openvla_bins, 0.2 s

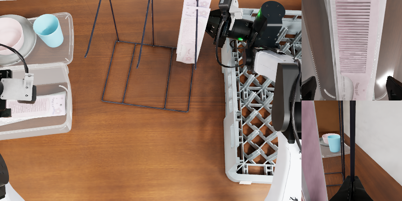R 121 -220 859, -95 -28 11, 30 -90 32, 4. L -381 2 859, -1 30 95, 10 95 -30, 76. Camera 892, 0 -37 -93

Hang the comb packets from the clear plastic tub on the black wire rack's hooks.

128 128 128 128 128 128 0 128 128 129 128 129 128 205
